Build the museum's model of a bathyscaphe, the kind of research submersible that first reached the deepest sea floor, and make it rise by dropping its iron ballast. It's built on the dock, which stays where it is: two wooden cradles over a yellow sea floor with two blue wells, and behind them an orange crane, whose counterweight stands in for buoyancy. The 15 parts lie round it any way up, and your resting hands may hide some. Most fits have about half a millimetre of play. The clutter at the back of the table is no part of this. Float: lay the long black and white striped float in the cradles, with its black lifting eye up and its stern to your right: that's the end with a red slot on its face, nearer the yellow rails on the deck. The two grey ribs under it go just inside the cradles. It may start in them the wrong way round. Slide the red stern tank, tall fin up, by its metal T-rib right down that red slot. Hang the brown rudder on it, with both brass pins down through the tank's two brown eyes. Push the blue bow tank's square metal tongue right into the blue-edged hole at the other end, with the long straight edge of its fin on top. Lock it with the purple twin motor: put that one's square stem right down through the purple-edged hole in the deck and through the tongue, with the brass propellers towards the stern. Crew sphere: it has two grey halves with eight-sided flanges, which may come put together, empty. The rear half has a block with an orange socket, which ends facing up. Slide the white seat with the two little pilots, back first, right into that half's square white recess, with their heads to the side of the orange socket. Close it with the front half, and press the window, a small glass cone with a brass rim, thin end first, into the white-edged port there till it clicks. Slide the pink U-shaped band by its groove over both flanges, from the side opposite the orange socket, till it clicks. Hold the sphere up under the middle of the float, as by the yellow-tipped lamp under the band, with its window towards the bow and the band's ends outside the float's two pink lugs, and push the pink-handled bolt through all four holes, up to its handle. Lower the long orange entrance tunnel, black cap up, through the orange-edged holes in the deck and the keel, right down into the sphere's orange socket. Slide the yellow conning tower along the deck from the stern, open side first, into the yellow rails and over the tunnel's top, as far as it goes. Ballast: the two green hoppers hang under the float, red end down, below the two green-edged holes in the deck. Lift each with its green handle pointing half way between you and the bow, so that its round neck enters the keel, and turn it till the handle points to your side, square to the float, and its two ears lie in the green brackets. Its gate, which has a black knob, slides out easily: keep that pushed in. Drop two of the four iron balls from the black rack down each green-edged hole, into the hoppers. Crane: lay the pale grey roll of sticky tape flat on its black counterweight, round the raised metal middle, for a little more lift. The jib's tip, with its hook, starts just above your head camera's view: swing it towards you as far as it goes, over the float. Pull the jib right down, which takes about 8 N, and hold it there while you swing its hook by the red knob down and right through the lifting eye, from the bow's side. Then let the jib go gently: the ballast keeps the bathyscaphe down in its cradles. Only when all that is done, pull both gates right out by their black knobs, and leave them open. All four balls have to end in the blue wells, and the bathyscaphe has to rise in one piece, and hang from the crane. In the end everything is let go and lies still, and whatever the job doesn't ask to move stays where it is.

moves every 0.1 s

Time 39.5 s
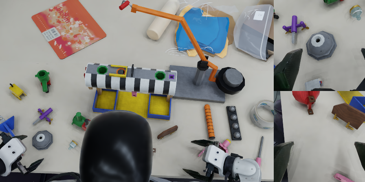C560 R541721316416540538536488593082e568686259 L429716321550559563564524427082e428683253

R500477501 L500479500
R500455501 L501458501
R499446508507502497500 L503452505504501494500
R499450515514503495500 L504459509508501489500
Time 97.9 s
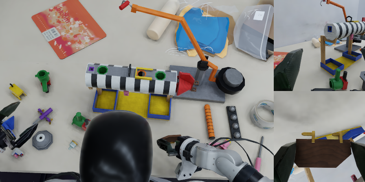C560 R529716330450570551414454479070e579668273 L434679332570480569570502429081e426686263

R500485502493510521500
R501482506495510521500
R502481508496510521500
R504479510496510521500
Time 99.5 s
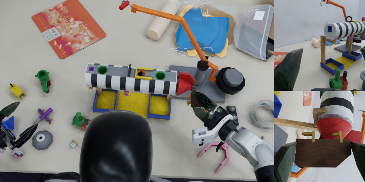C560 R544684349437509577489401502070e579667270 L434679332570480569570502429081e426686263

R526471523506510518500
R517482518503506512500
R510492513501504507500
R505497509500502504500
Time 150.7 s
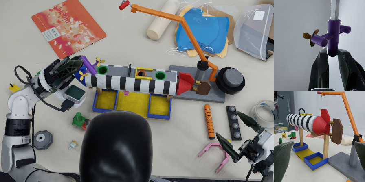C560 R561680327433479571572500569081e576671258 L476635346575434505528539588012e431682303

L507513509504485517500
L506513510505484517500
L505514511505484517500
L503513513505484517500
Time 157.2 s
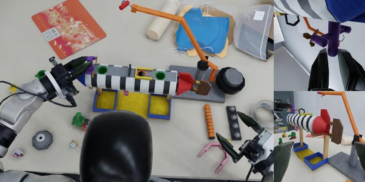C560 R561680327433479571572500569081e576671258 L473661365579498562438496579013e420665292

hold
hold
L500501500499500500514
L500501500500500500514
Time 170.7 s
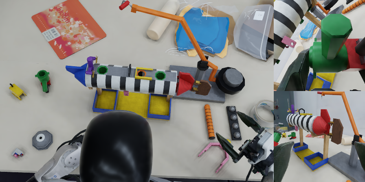C560 R561680327433479571572500569081e576671258 L497700332579517559529573439056e429692272

L518511490506511506500
L511507493503507503500
L509506494503505502500
L508506495503505502500
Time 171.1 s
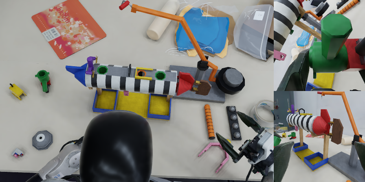C560 R561680327433479571572500569081e576671258 L501702330583518553521578441056e429693274

L508506495503505502500
L508505496502505502500
L508505496502505502500
L508505496503505502500
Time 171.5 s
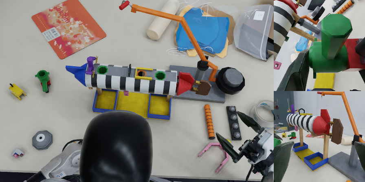C560 R561680327433479571572500569081e576671258 L503703329585519549515581443056e430693276

L506505496502504502500
L504503497
L502502498
hold
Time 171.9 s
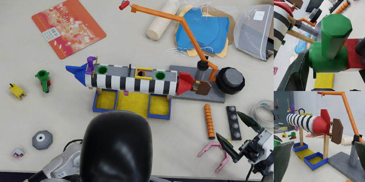C560 R561680327433479571572500569081e576671258 L504705328586519546511582444056e430694277

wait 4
R487503497504497494500
R475506495508494487500
R466508493511491483500
R464508493512491482500
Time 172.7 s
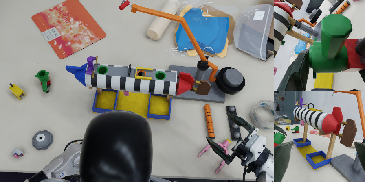C560 R553682325425483564566484573081e575672258 L505705328587519546512582444056e430694277

R463509493512491482500
R462509492512491482500
R462509492512490482500
R462509492512490483500
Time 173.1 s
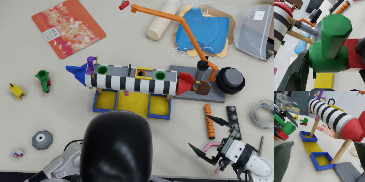C560 R542685323417492555554463576081e575674259 L505705328587519546512582444056e430694277

R463509492512490483494
R463509492511491483494
R463509492511491482488
R463509493512491482488
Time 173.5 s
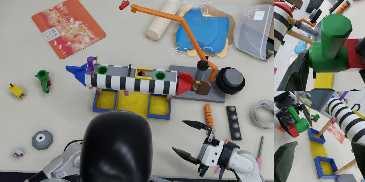C560 R528689321410506544532441574069e575675260 L505705328587519546512582444056e430694277

R463508493512491483488
R464509493512491483488
R476506495507494489488
R478506495506495490488
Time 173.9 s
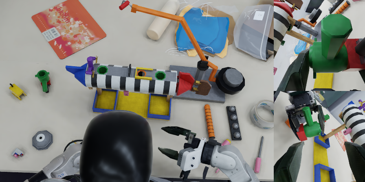C560 R518692319409518537513428568051e575677262 L505705328587519546512582444056e430694277

R478505495506495491488
R476504495507494490488
R484503496504496494488
R487503496503497495488
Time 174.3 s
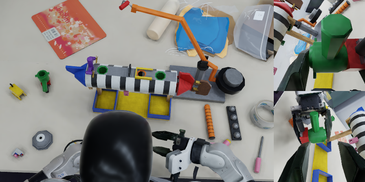C560 R513693318409525534502423563036e575677264 L505705328587519546512582444056e430694277

R488503496503497496492
R487502496503496495500
R488502496503497496500
R489502496502497496500
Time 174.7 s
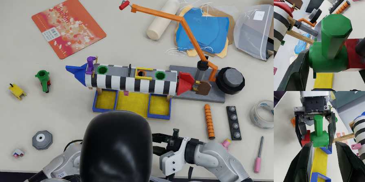C560 R509694318410530532494420560029e575678266 L505705328587519546512582444056e430694277

R489502496502497497500
R489502497502497497500
R491502496502498497500
R493501496
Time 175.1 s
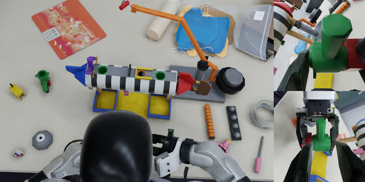C560 R507695318411533531490419558029e575679267 L505705328587519546512582444056e430694277

R496500497
R497500498
R497499498
R497499498
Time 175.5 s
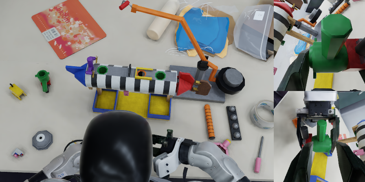C560 R507695317411534531489419557029e575679267 L505705328587519546512582444056e430694277

R498499498
R498499499
hold
hold
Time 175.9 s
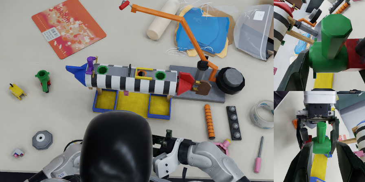C560 R506695317411533530489419557029e575679268 L505705328587519546512582444056e430694277

hold
hold
R493503502
R488506504
R487507504
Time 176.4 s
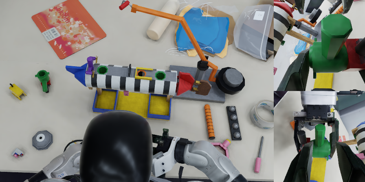C560 R504695318410532530490418557029e574681269 L505705328587519546512582444056e430694277

R490508503
R491507502
R492505502
R495504501
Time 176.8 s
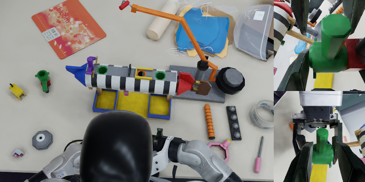C560 R500697319410533530490419557029e572684272 L505705328587519546512582444056e430694277

R495503501
R494503501
R493503502
R494503502
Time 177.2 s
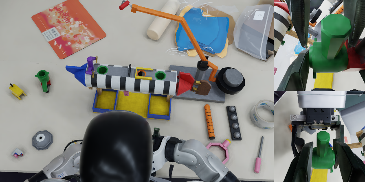C560 R498698320410533530490419557029e571686273 L505705328587519546512582444056e430694277

R496502501
R499502501
hold
hold
